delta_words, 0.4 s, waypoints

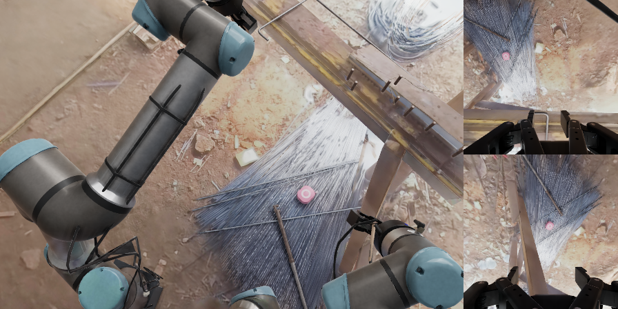R 325 783 160, 14 89 44, -93 -4 37, 88. L 28 665 618, 32 91 27, -64 0 76, 45. Camera 1488, 0 92 38, 100 0 0

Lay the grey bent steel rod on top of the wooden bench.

L away 1
